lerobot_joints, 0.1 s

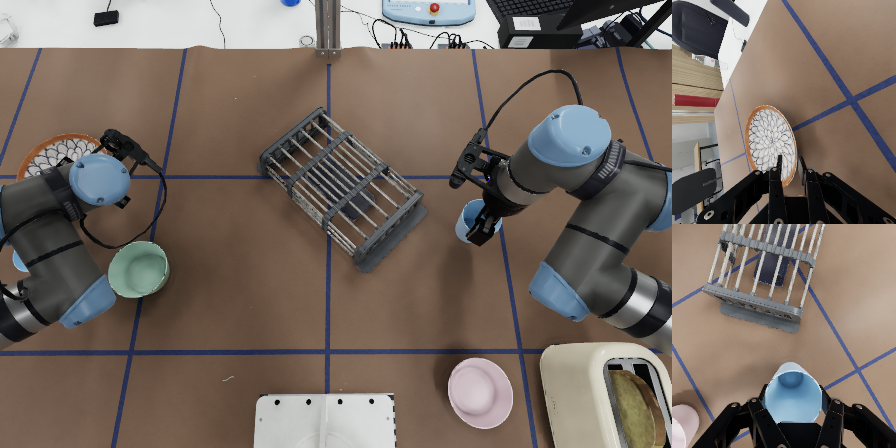R joints 42 -73 109 -88 117 -2, 443 -310 106, 0 -1 -100, 86 -52 0, 77. L joints -39 -106 -99 -85 -80 -28, 548 496 72, 34 56 -76, -39 -65 -65, 30. Camera 188 -17 791, 35 -1 -94, -1 -100 1
{"right_j1.pos": 41.9, "right_j2.pos": -73.2, "right_j3.pos": 108.5, "right_j4.pos": -88.0, "right_j5.pos": 116.8, "right_j6.pos": -1.5, "right_grip.pos": 88, "left_j1.pos": -39.3, "left_j2.pos": -106.2, "left_j3.pos": -98.6, "left_j4.pos": -85.0, "left_j5.pos": -79.5, "left_j6.pos": -28.4, "left_grip.pos": 34}

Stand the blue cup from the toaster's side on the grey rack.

{"right_j1.pos": 43.9, "right_j2.pos": -60.9, "right_j3.pos": 107.5, "right_j4.pos": -99.8, "right_j5.pos": 118.1, "right_j6.pos": -3.3, "right_grip.pos": 78, "left_j1.pos": -39.3, "left_j2.pos": -106.2, "left_j3.pos": -98.6, "left_j4.pos": -85.0, "left_j5.pos": -79.5, "left_j6.pos": -28.4, "left_grip.pos": 34}
